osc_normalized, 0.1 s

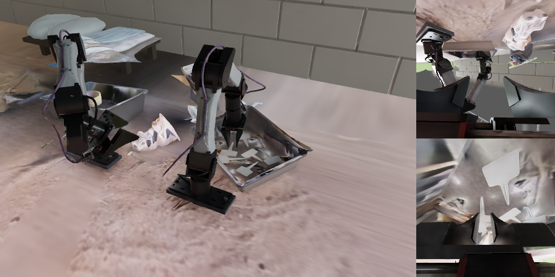R 301 -204 46, 10 -3 -99, 23 -97 5, 28. L 2 35 197, 65 -34 -68, 51 86 6, 87. Camera -699 -635 790, 73 39 -56, 47 -88 -1

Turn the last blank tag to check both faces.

[-0.003, 0.001, -0.017, -0.001, 0.004, -0.001, 0.33, 0.000, 0.000, 0.000, 0.000, 0.000, 0.000, -1.00]
